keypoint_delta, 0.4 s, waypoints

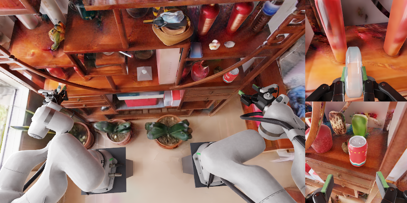R 506 983 408, -35 47 81, 92 0 40, 83. L -572 1074 457, 7 38 92, 100 0 -8, 30. Camera 1122, -1 95 32, 100 1 0

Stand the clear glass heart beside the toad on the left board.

R500499500506501502498502497 L499499502470497503530497498
